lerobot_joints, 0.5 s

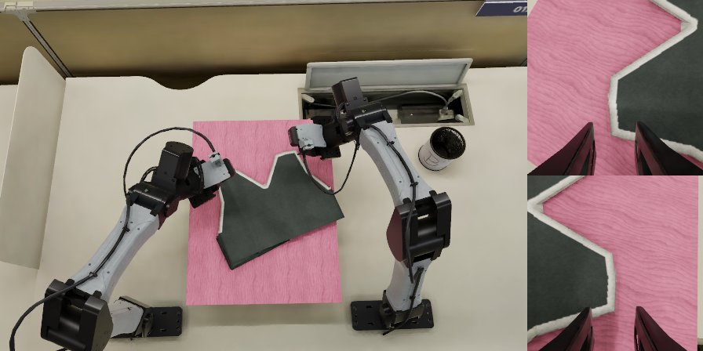R joints 15 117 101 -59 -39 -85, 402 -97 151, 3 65 -76, 96 19 21, 31. L joints -24 84 60 -29 17 38, 330 116 151, 41 -49 -77, -88 -44 -19, 31. Camera 9 8 1126, 31 -1 -95, -3 -100 0
{"right_j1.pos": 14.7, "right_j2.pos": 116.6, "right_j3.pos": 100.8, "right_j4.pos": -59.3, "right_j5.pos": -38.7, "right_j6.pos": -85.4, "right_grip.pos": 31, "left_j1.pos": -23.5, "left_j2.pos": 84.2, "left_j3.pos": 59.7, "left_j4.pos": -29.1, "left_j5.pos": 16.5, "left_j6.pos": 38.3, "left_grip.pos": 31}

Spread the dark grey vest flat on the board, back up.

{"right_j1.pos": 14.7, "right_j2.pos": 116.7, "right_j3.pos": 100.8, "right_j4.pos": -59.3, "right_j5.pos": -38.7, "right_j6.pos": -85.4, "right_grip.pos": 30, "left_j1.pos": -23.1, "left_j2.pos": 83.3, "left_j3.pos": 58.9, "left_j4.pos": -27.9, "left_j5.pos": 16.6, "left_j6.pos": 39.8, "left_grip.pos": 30}
